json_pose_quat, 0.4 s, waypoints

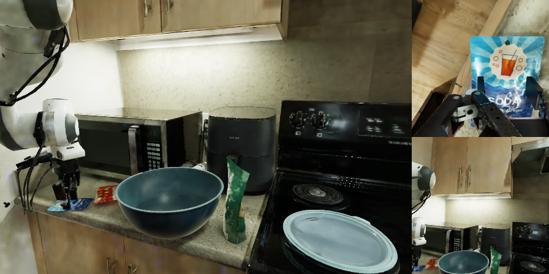R 476 394 13, 0 0 -100, 87 50 0, 52. Camera -19 -323 406, 89 39 -22, 40 -92 0
{"arm": {"position": [0.476, 0.394, 0.013], "rotation": [0.001, -0.500, -0.866, -0.001], "gripper": 0.052}}

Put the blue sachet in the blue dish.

{"arm": {"position": [0.476, 0.388, 0.027], "rotation": [0.003, -0.501, -0.866, 0.002], "gripper": 0.012}}
